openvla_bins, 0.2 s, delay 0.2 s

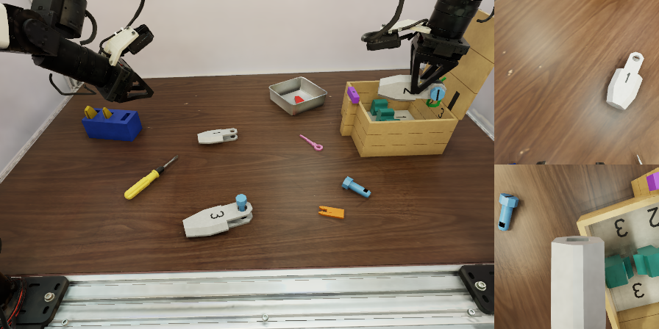R 308 -147 563, -12 76 63, 31 -58 76, 23. L -215 -157 643, 56 14 81, 61 59 -52, 27. Camera 454, -3 -75 -66

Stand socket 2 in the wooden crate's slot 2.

136 117 155 137 122 115 0 107 120 134 99 95 114 74
